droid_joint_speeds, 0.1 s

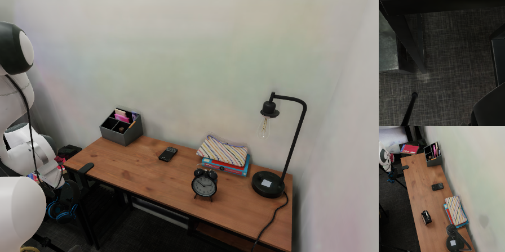R joints 42 39 2 -129 -35 167 133, 330 376 -53, 6 -3 -100, -14 -99 3, 7. Camera -27 -389 643, 80 32 -51, 37 -93 -1

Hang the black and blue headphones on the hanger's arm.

[0.79, 0.36, -0.68, 0.13, -0.14, 0.27, 0.55, 1.00]
